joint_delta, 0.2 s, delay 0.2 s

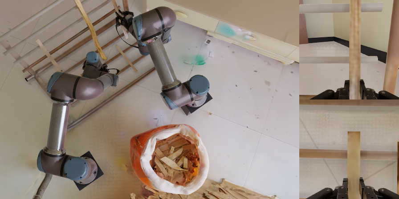R joints 222 -28 91 -152 -90 -50, -534 13 53, 0 1 -100, 4 -100 -1, 23. L joints 260 -27 109 -246 -79 178, -731 324 294, -96 -4 -28, -4 100 0, 21. Camera 278 -132 2172, -21 15 -97, 57 82 0

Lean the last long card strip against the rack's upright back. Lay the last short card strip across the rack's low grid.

R499514494492500500477 L504503477552494494479
